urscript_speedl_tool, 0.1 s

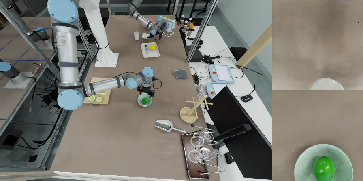R 61 890 548, 0 100 0, 91 0 -40, 88. L 151 960 1585, -77 62 19, -24 0 -97, 64. Camera 1009, -2 83 56, 100 3 0

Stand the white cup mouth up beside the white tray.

speedl(in_tool([0.000, 0.000, 0.000, 0.00, 0.00, 0.00]), a=5) # right
rq_move(0) # right
speedl(in_tool([0.020, 0.002, 0.015, 0.00, 0.00, 0.00]), a=5) # left
rq_move(187) # left
